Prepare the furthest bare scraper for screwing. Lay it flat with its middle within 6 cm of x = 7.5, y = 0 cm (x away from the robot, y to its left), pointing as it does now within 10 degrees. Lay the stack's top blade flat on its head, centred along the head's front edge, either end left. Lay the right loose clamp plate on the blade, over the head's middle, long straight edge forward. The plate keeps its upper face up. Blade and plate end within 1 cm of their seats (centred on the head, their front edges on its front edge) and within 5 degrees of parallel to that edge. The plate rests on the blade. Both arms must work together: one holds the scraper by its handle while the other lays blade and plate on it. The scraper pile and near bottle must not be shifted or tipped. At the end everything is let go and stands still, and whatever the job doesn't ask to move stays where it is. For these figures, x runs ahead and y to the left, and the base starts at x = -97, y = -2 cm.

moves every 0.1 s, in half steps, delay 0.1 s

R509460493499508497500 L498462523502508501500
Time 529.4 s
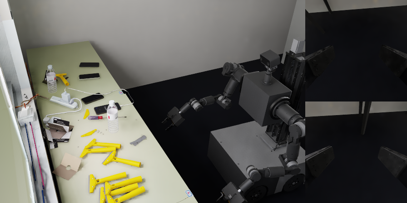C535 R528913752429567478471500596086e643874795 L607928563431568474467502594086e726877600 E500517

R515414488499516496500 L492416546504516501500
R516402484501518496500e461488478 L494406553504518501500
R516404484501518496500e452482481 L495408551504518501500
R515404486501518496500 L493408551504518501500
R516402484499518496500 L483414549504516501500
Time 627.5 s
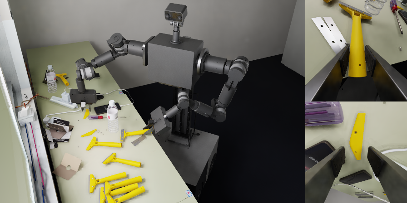C535 R395813672501598521400500503042e385751720 L491816620428569504481474595027e605794632 E500517

R500504500
R500506500
R500506500500502500500
R500506500
R500506500
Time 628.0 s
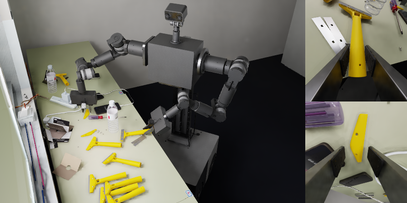C535 R395814671501598520400500503042e385750720 L491816620428569504481474595027e605794632 E500517

R500506500
R500506500
R500506500
R501506497e496488500
Re494486501
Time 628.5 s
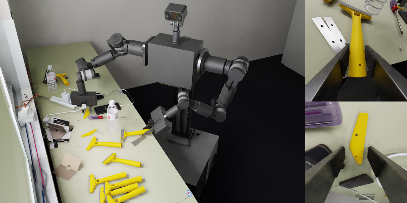C535 R395816671501598521400500504042e385751721 L491816620428569504481474595027e605794632 E500517

hold
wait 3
R500500500
R500502500
R499502503
R498502501
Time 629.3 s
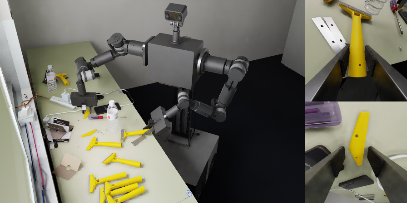C535 R395817671501598521400500504042e384750721 L491816620428569504481474595027e605794632 E500517

R500504500
hold
R500502500
R500504500
hold
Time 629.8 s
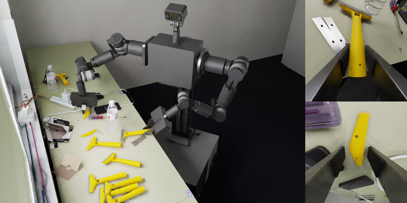C535 R395817671501598521400500504042e384749721 L491816620428569504481474595027e605794632 E500517

R500502500
R500504500e496490500
Re496488500
R498502501
R500500500
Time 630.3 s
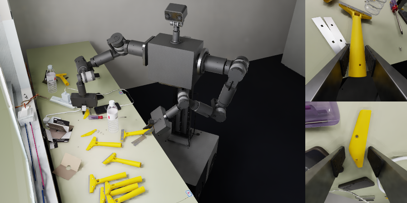C535 R395819671501598521400500504042e384748721 L491816620428569504481474595027e605794632 E500517

R500500500
hold
R500498500
R502496499
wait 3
R498500501500500500495
R500500500500500500495
R500498500500500500493
R500498500500500500493
R500500500500500500493
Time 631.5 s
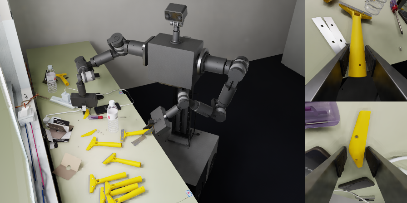C535 R395818671501598521400500504033e384748721 L491816620428569504481474595027e605794632 E500517

R500500500500500500493
R501498502500500500493
R500498500500500500493
R500500500500500500493
R500500500500500500495
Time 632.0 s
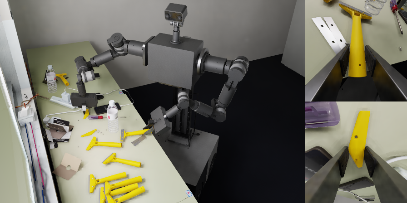C535 R395818671501598521400500504028e384748721 L491816620428569504481474595027e605794632 E500517

R500500500500500500506
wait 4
R500494500
R500488500
R500486500
R500486500
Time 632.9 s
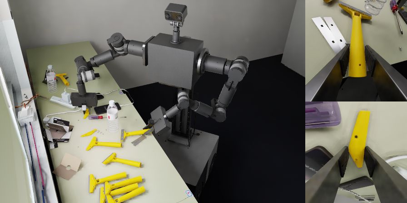C535 R395817671501598521400500504028e384748721 L491816620428569504481474595027e605794632 E500517

R500488500
R500488500
R500492500
hold
hold
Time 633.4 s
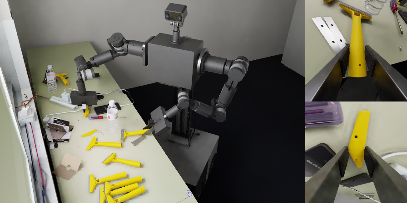C535 R395815671501598521400500504028e383747720 L491816620428569504481474595027e605794632 E500517

hold
R500466500
R500432500
R510454497
R522484496
R527492496503500501500e512524479
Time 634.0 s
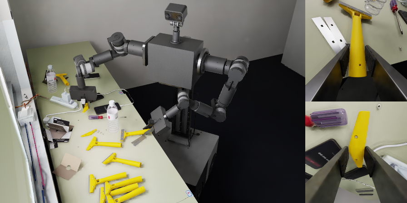C535 R396805671501598520400500505028e382745719 L491816620428569504481474595027e605794632 E500517

R527494496e513528476
R527494496
R527492496501498502500
R527492496
R517496498e512520483
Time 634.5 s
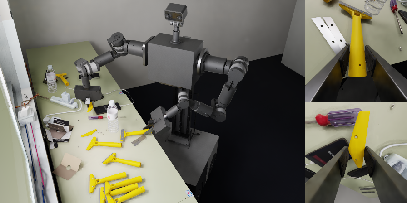C535 R404804670500598522400499504028e385750713 L491816620428569504481474595027e605794632 E500517

R516496497e514524482
R524494495503500501500
R527492496
R527492496
R527492496
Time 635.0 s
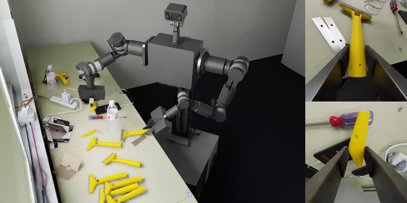C535 R410802669499597523400498505028e388753708 L491816620428569504481474595027e605794632 E500517

R525492497503498501500e516514474
R525494497e517516472
R518496496
R518494496
R524494495501500502500
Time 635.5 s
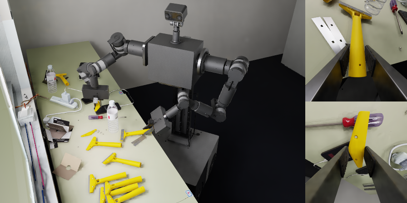C535 R416801668498597524400497504028e390755703 L491816620428569504481474595027e605794632 E500517

R527494496
R527492496
R527492496503500501500
R525492497
R527492496
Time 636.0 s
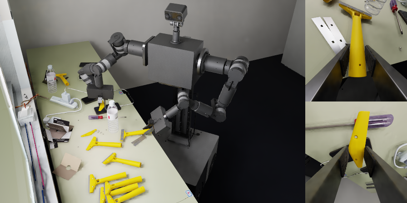C535 R423799667498597526400496504028e393756697 L491816620428569504481474595027e605794632 E500517

R516494497
R516496497501498502500
R524494495
R526494494500498500500
R526494494498496501500
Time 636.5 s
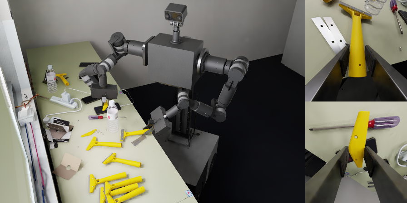C535 R429798666497596526400496504028e396756692 L491816620428569504481474595027e605794632 E500517

R526492494
R526492494
R526494494
R517496494
R516496492498496501500
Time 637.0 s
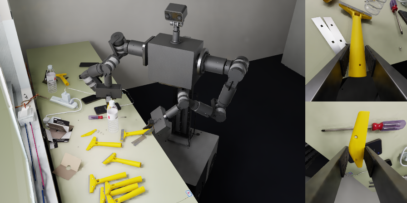C535 R436796665496597525400495502028e400756686 L491816620428569504481474595027e605794632 E500517

R522496491496494502500
R526496490497494499500
R525496488497496499500
R523496489496496502500
R524496491496496500500
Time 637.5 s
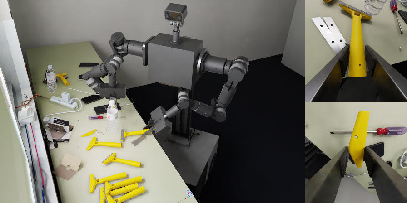C535 R442795662494597523400494497027e403755681 L491816620428569504481474595027e605794632 E500517

R526496490496496500500
R516496492
R516496492497496499500
R523496489496494500500
R525496488496494500500
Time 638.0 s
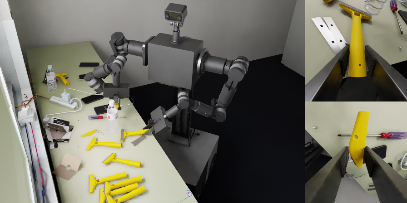C535 R447794660493598520400494494027e406755677 L491816620428569504481474595027e605794632 E500517

R525496488496494500500e525508483
R525498488496494500500e528510484
R525498488496494500500
R525496488496494500500
R516498492
